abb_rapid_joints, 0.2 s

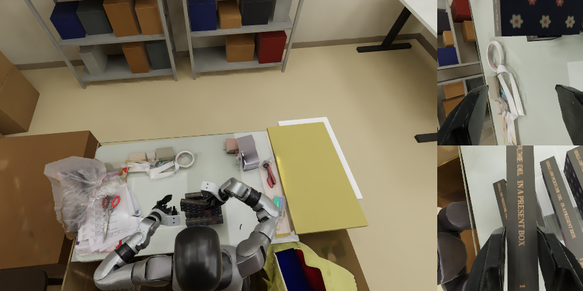R joints -63 -41 37 -9 50 78 45, 244 -11 142, -12 62 -77, 92 -23 -33, 23. L joints -3 76 -17 -41 19 20 -27, 275 143 137, 71 -37 -60, -58 18 -79, 57. Camera -89 -46 1124, 54 -4 -84, -9 -100 -2
T_ROB_R: MoveAbsJ [-63.2,-41.3,36.7,-9.5,49.9,77.6,44.5], vmax, fine, tool0;
T_ROB_R: g_MoveTo 23.4;
T_ROB_L: MoveAbsJ [-2.6,76.2,-16.6,-40.9,18.8,20.2,-26.9], vmax, fine, tool0;
T_ROB_L: g_MoveTo 57.1;

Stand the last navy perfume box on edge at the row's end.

T_ROB_R: MoveAbsJ [-59.3,-45.1,35.2,-18.6,53.7,77.5,41.1], vmax, fine, tool0;
T_ROB_R: g_MoveTo 10.8;
T_ROB_L: MoveAbsJ [5.9,77.7,-7.8,-41.8,10.4,13.7,-29.6], vmax, fine, tool0;
T_ROB_L: g_MoveTo 50.4;
